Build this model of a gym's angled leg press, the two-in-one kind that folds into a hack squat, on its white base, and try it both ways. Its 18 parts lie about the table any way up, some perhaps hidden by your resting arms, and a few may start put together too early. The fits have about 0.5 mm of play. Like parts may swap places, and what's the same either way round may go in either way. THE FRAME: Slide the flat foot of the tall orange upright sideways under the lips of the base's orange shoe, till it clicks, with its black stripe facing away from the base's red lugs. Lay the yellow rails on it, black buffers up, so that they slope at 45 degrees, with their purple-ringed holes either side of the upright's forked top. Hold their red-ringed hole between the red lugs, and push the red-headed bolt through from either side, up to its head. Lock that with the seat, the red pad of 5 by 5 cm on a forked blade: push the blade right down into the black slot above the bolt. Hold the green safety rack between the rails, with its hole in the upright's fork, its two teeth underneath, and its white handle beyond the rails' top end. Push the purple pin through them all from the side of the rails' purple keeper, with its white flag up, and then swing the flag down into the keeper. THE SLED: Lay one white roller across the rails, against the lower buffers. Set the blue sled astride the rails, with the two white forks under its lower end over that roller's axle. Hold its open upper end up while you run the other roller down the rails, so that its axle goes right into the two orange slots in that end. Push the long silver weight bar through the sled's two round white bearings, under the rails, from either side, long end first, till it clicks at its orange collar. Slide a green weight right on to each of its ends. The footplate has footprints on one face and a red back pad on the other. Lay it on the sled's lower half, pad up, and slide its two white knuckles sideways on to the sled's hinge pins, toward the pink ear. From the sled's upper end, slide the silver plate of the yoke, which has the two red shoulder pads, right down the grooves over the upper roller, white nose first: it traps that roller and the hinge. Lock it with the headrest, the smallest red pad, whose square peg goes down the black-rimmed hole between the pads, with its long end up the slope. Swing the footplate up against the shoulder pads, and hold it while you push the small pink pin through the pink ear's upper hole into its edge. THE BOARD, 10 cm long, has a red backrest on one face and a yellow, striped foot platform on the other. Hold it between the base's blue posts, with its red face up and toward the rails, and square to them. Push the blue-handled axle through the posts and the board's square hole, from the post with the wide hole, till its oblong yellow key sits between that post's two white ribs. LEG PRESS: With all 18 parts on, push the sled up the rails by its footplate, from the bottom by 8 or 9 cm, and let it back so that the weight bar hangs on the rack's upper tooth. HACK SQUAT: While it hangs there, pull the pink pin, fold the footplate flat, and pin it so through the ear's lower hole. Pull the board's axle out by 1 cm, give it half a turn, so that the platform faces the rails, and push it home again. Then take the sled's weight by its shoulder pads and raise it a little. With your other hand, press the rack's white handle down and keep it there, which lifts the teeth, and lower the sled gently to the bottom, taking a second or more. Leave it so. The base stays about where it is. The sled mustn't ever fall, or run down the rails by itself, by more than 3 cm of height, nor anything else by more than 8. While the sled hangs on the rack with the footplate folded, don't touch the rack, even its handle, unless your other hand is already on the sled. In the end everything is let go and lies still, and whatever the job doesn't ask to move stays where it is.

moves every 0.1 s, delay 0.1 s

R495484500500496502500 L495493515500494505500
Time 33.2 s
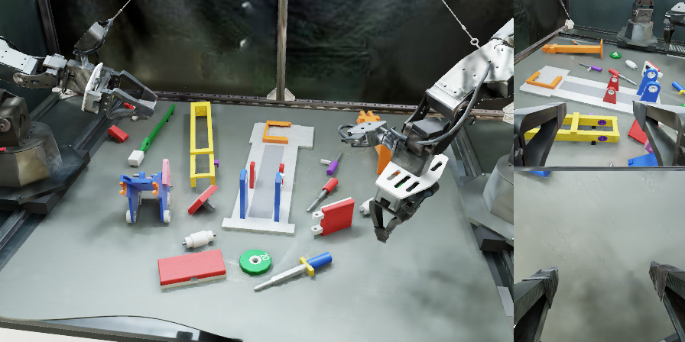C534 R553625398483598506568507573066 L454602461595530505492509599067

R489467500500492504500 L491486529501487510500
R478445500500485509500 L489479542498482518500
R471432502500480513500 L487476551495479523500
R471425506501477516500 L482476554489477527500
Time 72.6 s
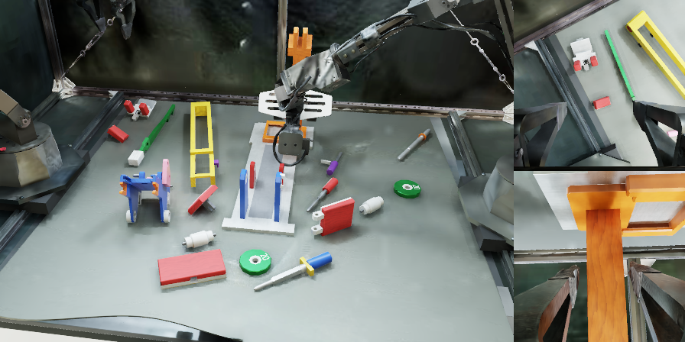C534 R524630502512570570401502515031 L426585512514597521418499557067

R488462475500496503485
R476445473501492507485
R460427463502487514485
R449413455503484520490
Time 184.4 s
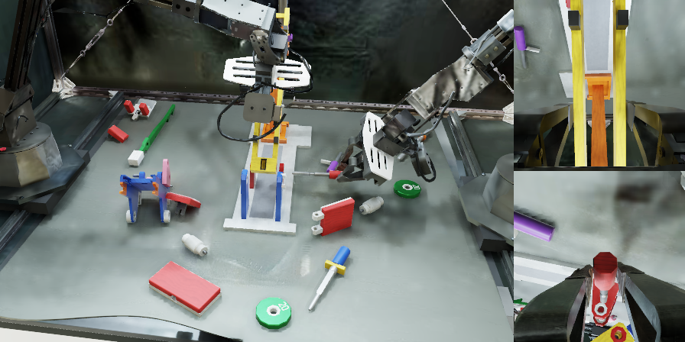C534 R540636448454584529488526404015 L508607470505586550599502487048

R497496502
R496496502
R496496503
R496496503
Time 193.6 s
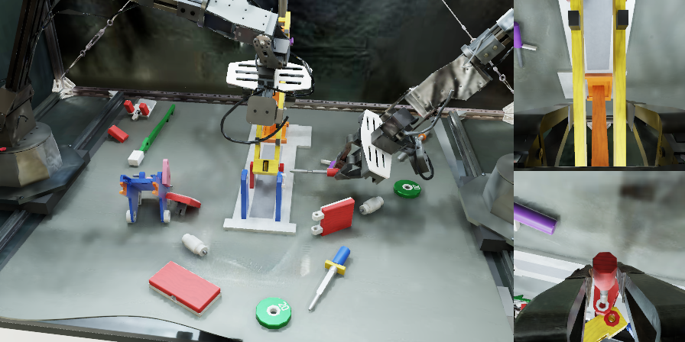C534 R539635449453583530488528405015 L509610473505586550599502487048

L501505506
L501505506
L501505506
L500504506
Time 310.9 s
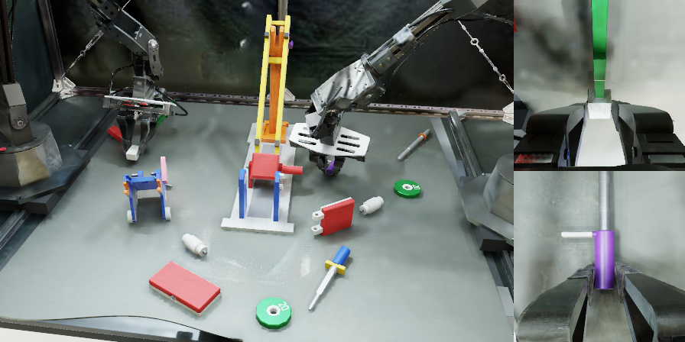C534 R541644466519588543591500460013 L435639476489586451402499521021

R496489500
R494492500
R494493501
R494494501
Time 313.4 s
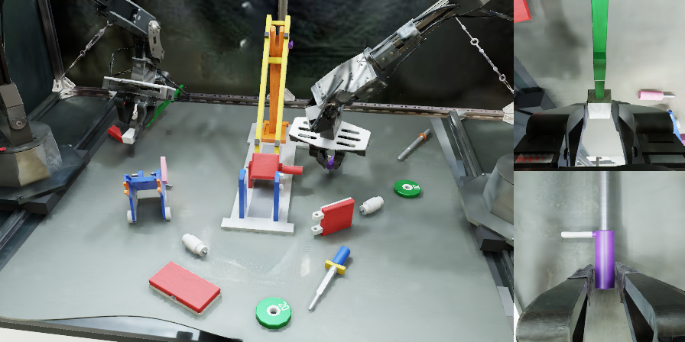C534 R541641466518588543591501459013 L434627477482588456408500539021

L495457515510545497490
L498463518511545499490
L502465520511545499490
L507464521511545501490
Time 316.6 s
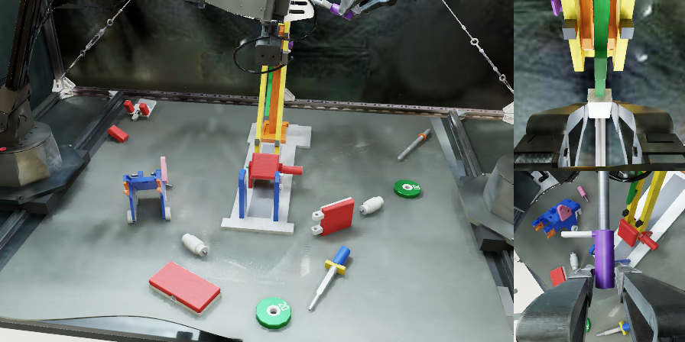C534 R535555451430569519565551556013 L513566509513523596599500487022

R494450530524476511490 L500498502
R495452534527479511490 L500498502
R497454537529480512490 L500498502
R497464543530482511490 L500498502
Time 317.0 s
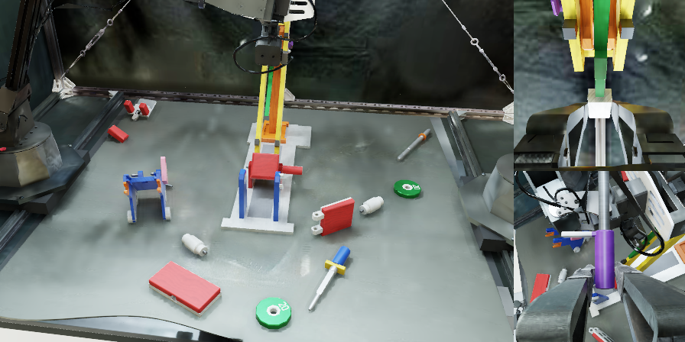C534 R535537461416553515535531589013 L513566509513523596599500487022

R496475549529485509490 L500498502
R495502557521489506490 L500499502
R494523562514492504490 L500500502
R496546561504495501490
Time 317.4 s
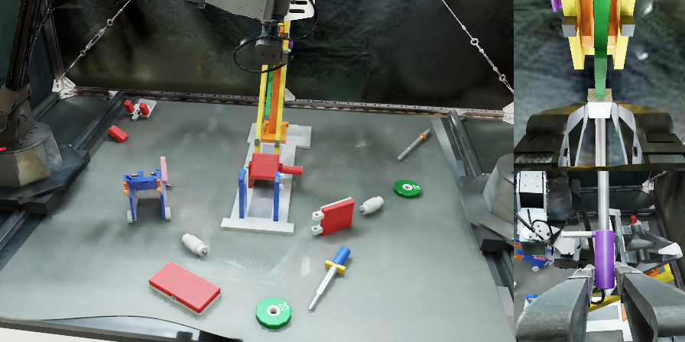C534 R535530476409539514513496599013 L513565509513522597599500487022

R498561556497498499490
R501568547493499499490
R504569541493500501490
R505559530493502501490
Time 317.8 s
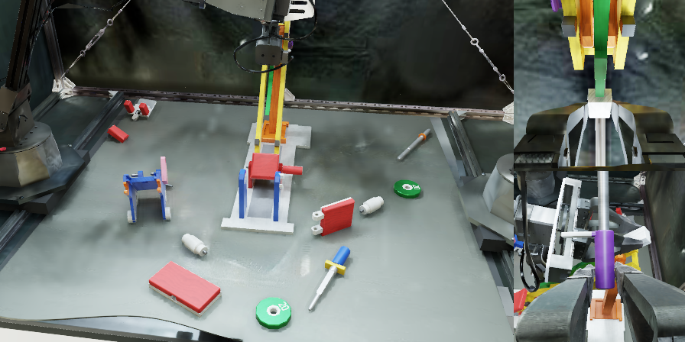C534 R535549493409540510508492599013 L513565510513522597599500487022

R504550521494503502490
R502530511495502502490
R501517507495502501490
R501508506496502501490
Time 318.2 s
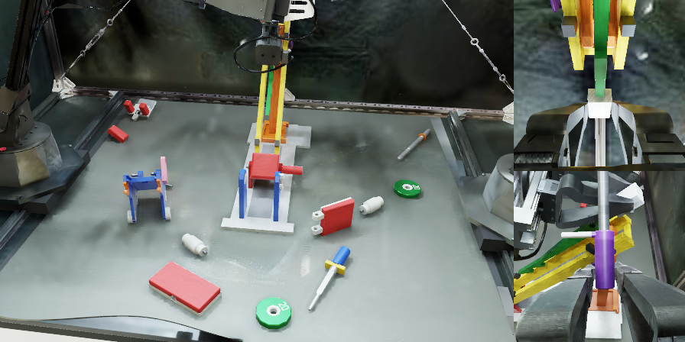C534 R536562499409540509508495600013 L513565510513522597599500487022

R500508505497502501490
R500508505497502501490
R500507505497501501490
R500506505497501501490
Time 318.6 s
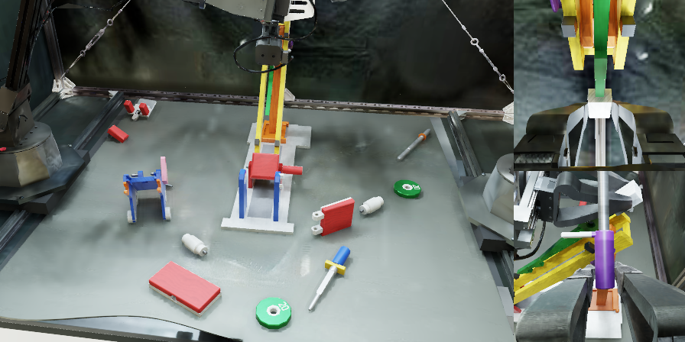C534 R536562499409540510509495600013 L513565510513522597599500487022

R500505505497501501490
R500505505497502501490
R501505505497502501490
R501505505497501501490
R501505504497501501490
R501505505497502501490
R500505505497502501490
R501505505497502501490
R501505505497501501490
R501505505497501501490
R500505505497502501490
R500505505497502501490
R500505505497502501490
R500505504497501501490
R500505504497501501490
R500505504497501501490
R500505505497502501490
R500505505497502501490
R501504504
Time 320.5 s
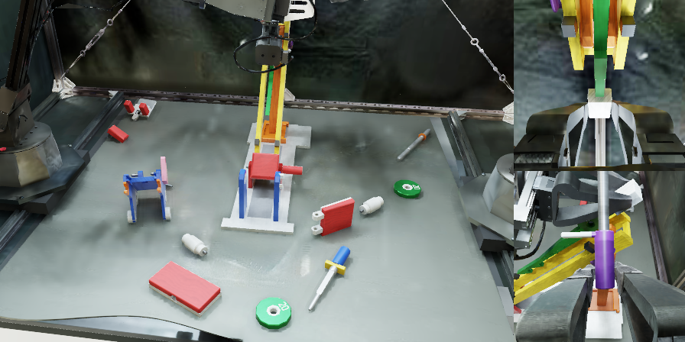C534 R536563499409539509509496600013 L513565510513522597599500487022

R501505503
R503503503492498495490
R506501502486496490490
R517517502480494482490
R527536502477493475490
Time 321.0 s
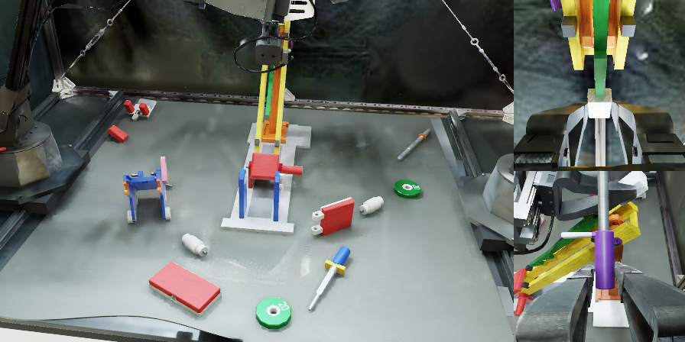C534 R537564499412548501505507600013 L513565510513522597599500487022

R533547503475494471490
R534547502475495470490
R516534503481497477490
R499523505487499483490
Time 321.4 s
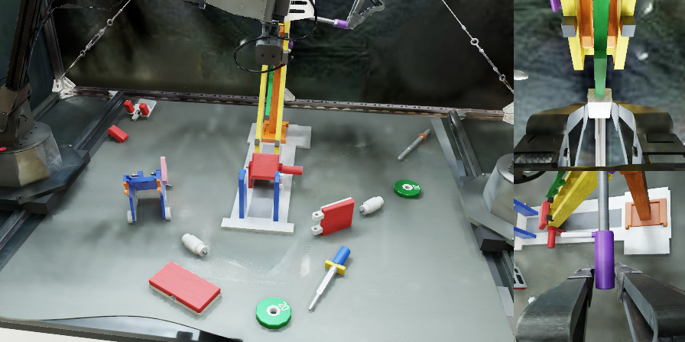C534 R548580498434571477506536593013 L513565510513522597599500487022

R487510505494500492490
R483503502498499497490
R484499502
R485498503
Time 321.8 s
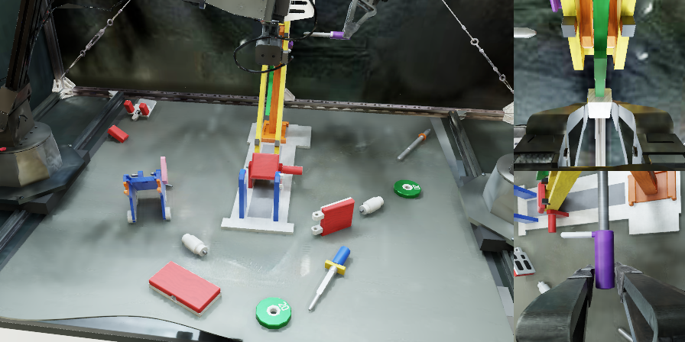C534 R545584500442576471510542590013 L513565510513522597599500487022

R489498502
R493498501
R496499502
R497499502
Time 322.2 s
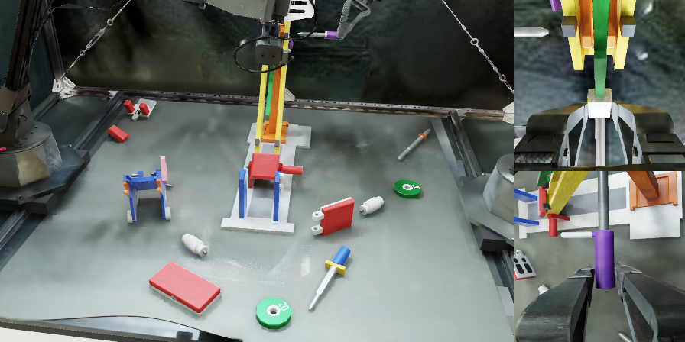C534 R543584500442576470510543590013 L513565510513522597599500487022

R498499501
R498498501
R498499500
R498499500
R498499500
R498499500
R498499500
R498499500
R498499500
R498499500
R498499500
R498499500
hold
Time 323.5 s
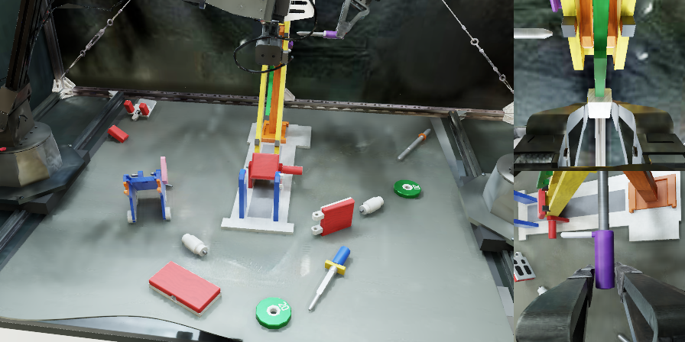C534 R542584500442576471510542590013 L513565510513522597599500487022

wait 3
L500501501
L500502502499500500490
L502504503
L501505504498499500490
L501504502
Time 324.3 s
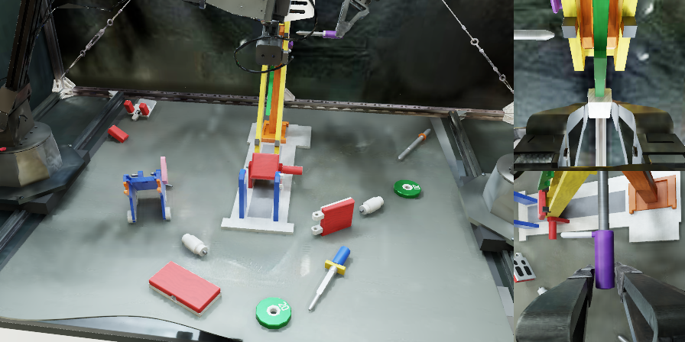C534 R542584500442576471510542590013 L513566510513523597599500487022

L501502501
hold
hold
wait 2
L501501503
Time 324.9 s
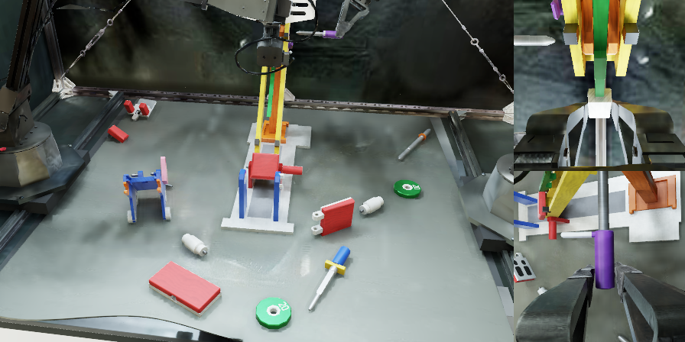C534 R542584500442576471510542590013 L513567510512524596599500487022

L500503504
L500505506
L500506506
L501508506
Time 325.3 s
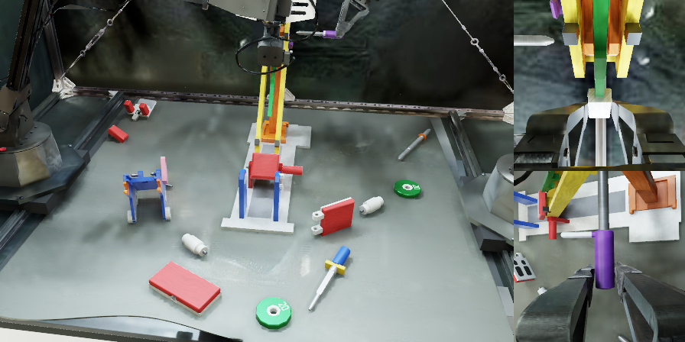C534 R542584500442576471510542590013 L514567512512524596599500488022

L500508506
L500510507
L500500500
L500500500
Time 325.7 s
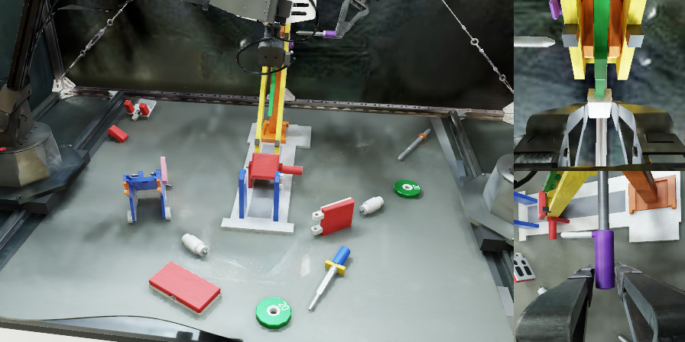C534 R542584500442576471510542590013 L514568512513524596599499487022

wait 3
L500501501
L499501501
L498502502
L497503502
L498502502
L498502502
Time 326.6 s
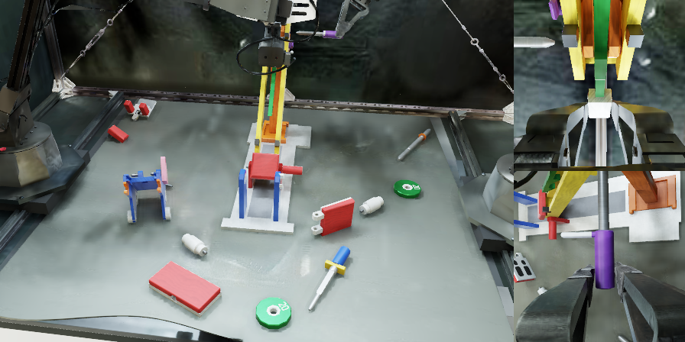C534 R542584500442576471510542590013 L514568512512524596599500488022

L498502502
L499502499
hold
L498502499
L498502499
L499501499
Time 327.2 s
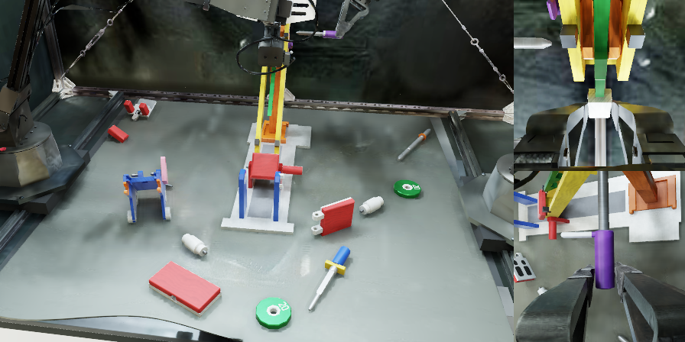C534 R542584500442576471510542590013 L514568513512524596599500488022

hold
hold
hold
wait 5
L500501501500501499490
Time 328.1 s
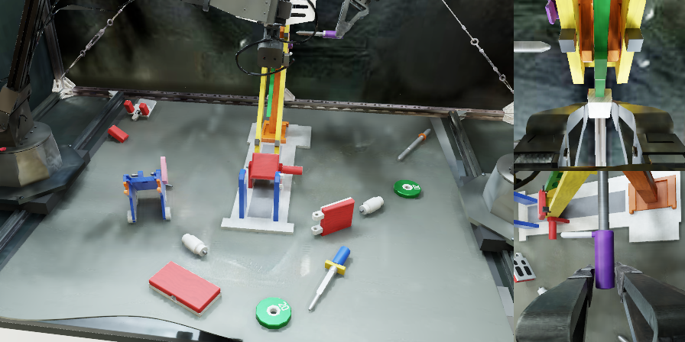C534 R542584500442576471510542590013 L514569513512524596599500488022

L500503503
L499501503
L499500505
L499501506501499498490
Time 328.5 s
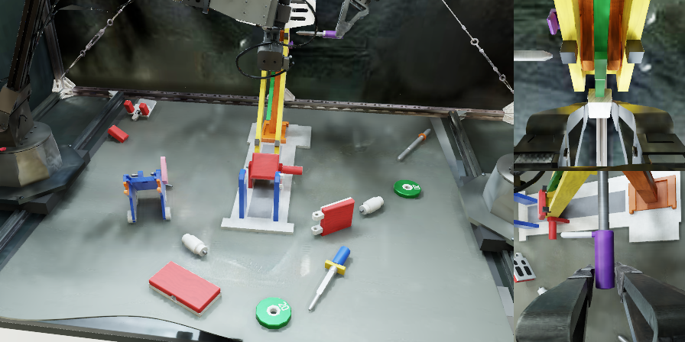C534 R542584500442576471510542590013 L514570513513525596599500487022

L499500505
L500502505
L501504505
L500505505
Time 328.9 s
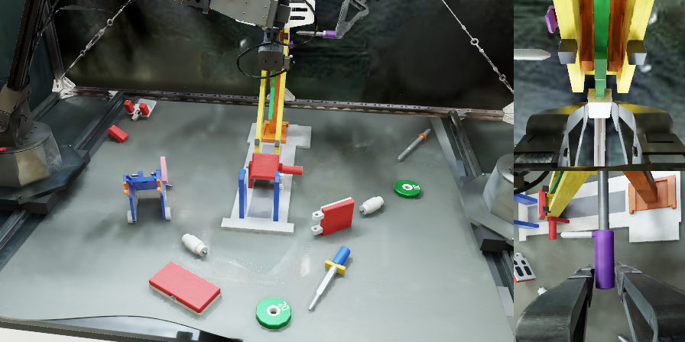C534 R542584500442576471510542590013 L514570514513524596599498487022

L500504504
L501504503
L500504503
L501503502
L500503502
L500502502
L500502502
L500502502
L500502502
L500502502
L501502501
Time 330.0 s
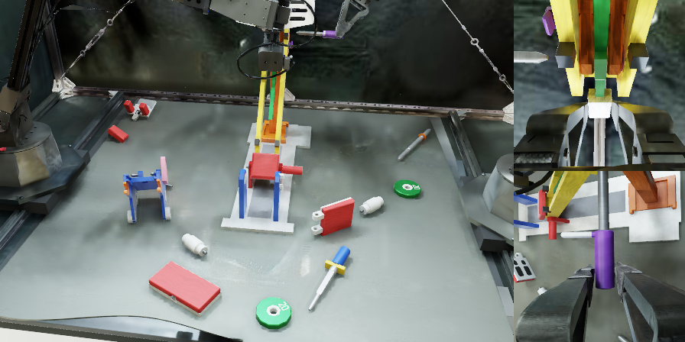C534 R542584500442576471510542590013 L514571515513524596599498487022

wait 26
L500500499
hold
hold
hold
hold
R498501500498500501504
R497501501496500501500
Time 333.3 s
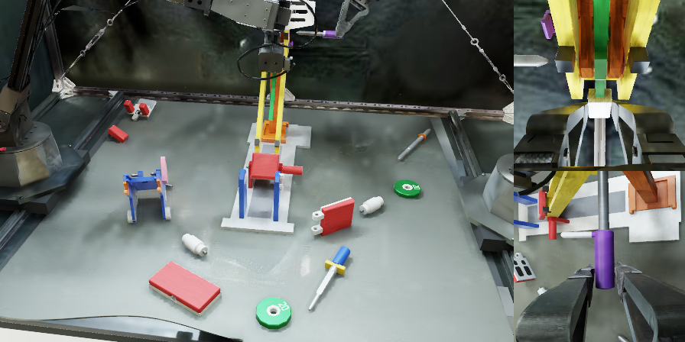C534 R542584500442576471510543590013 L514572516512524596599498488022

R497501501496500501500
hold
hold
hold
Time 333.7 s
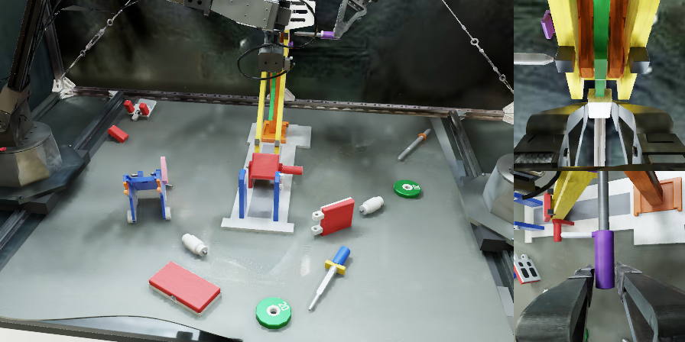C534 R541584500441574468509546589013 L514572516512524596599498488022

hold
R499500501
R499499501
R498500501
R498499501
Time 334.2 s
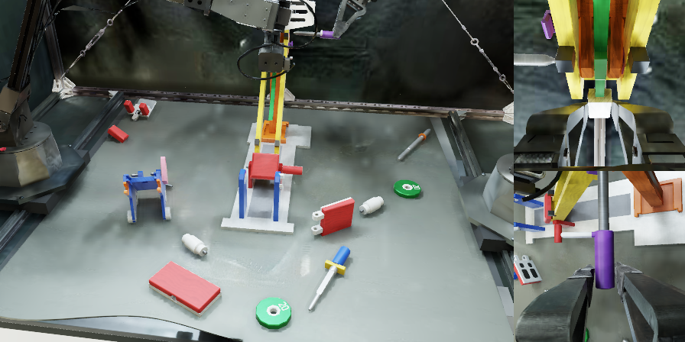C534 R541584500441574468509546588013 L514572516512524596599498488022

R498500501
R497500500
R497500499
R497500500
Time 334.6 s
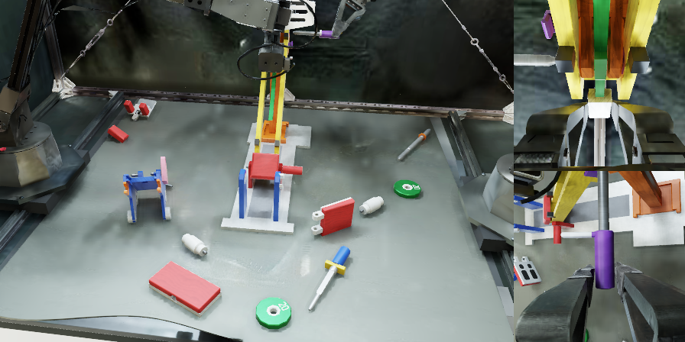C534 R540584501441574468510546588013 L514572516512524596599498488022

R496500499
R496500499
R495500498
R495500499
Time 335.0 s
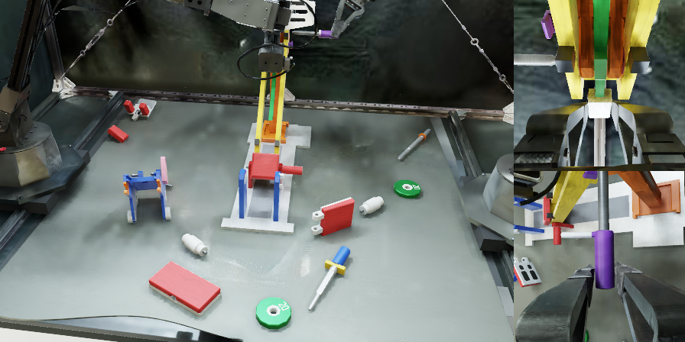C534 R540584501441574468510546588013 L514572516512524596599498488022

R495500499
R495500498
R495500499
R495499499
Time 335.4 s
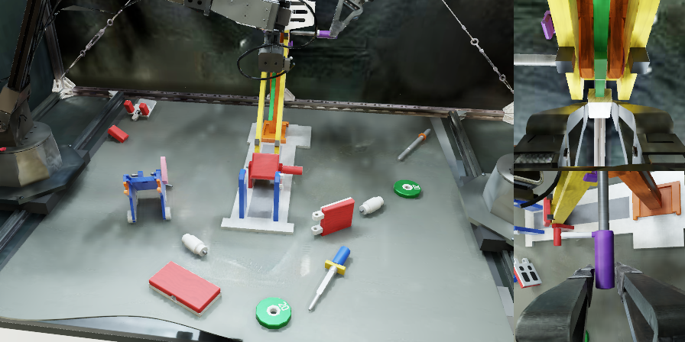C534 R539584501441574468510546588013 L514572516512524596599499488022

R495500498
R495499498
R495500498
R495500499
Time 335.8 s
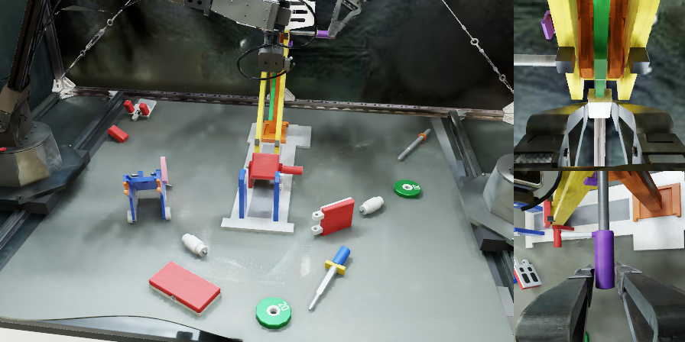C534 R538584501441574468510546588013 L514572516512524596599499488022

R495500499
R493500499
R492499499
R500500500
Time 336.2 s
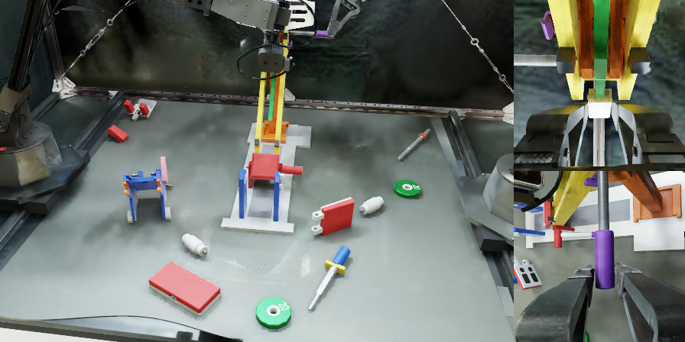C534 R538584501441574467510547588013 L514572516512524596599499488022

R500500500
hold
hold
R501501499499499497500
R502501498499497494500
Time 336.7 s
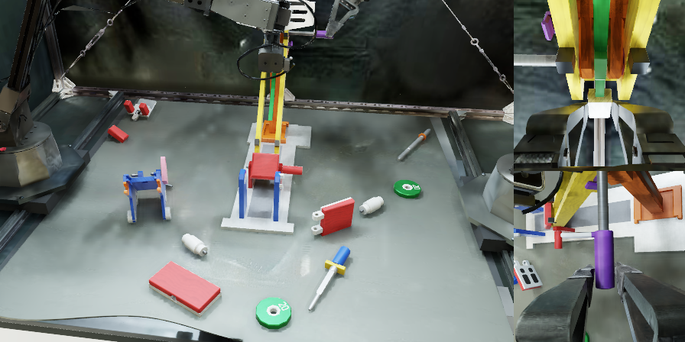C534 R537584501441574467510547588013 L514572516512524596599499488022

R502500498498496492500
R502500497499496492500
R500501496499497494500
R499501497500498497500
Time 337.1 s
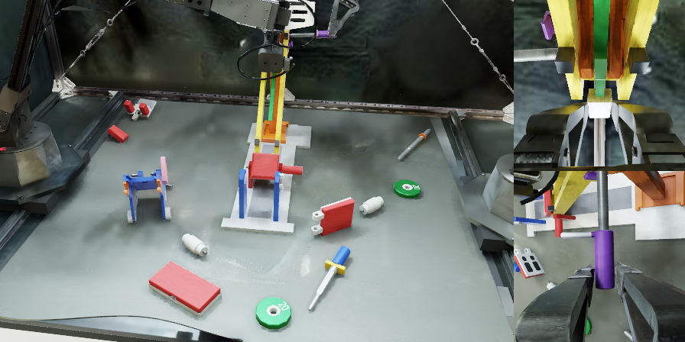C534 R539584501448578464511548587013 L514572516512524596599499488021

R499501498
hold
hold
hold
R499499499
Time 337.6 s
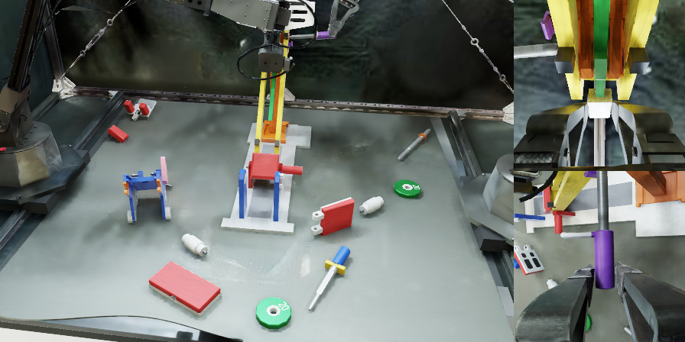C534 R539584501450578463511548587013 L514572516512524596599499488021

hold
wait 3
R498501500
R498501500
hold
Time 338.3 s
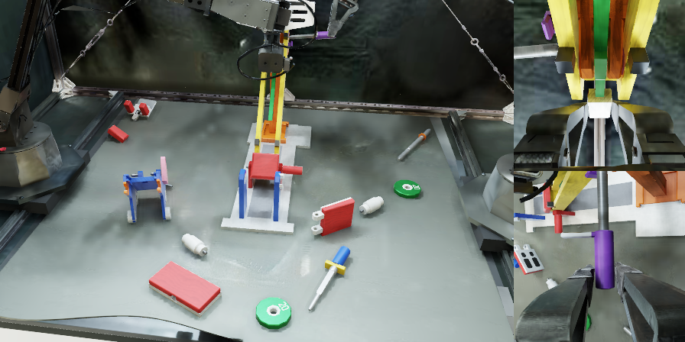C534 R538584501450579463510547587013 L514572516512524596599499488021

hold
R492499500
R491499500
R492500499
R493499499
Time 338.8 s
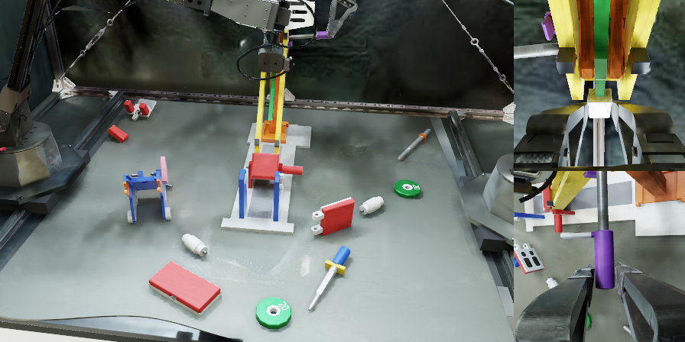C534 R538584501451579463511548587013 L514572516512524596599499488021

R493500499
R493500498
R493500498
R494500498
R494500498
R494500498
R495500498
R495500498
R496500498
R496500498
R497499498
R497499498
R498499498 L500499499
R498499498 L500498499
R498500498 L500498499
R499499498
R499499498
R499500498 L500498499
R500500498
R500500498 L500498499
R500500498
R500500498
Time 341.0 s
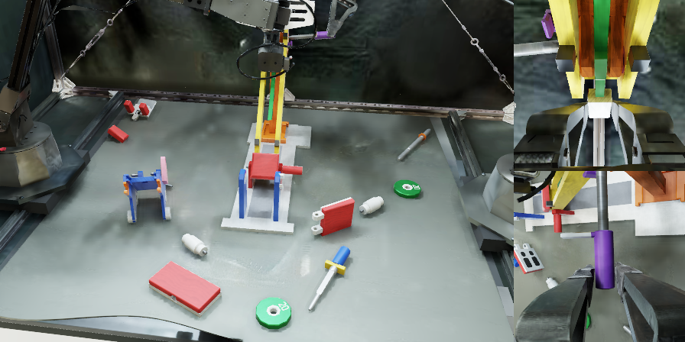C534 R538584501451579463511547587013 L514571516512524596599499488022

hold
R500499498
R500499498
R500499498
